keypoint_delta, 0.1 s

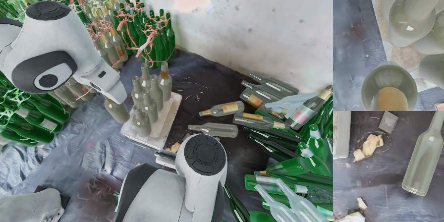R 69 542 39, 2 100 -1, 96 -2 -29, 78. L -212 458 278, -1 100 0, 84 1 -55, 27. Camera 866, 0 91 41, 100 0 0

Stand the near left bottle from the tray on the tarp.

L500497499477500515523501485
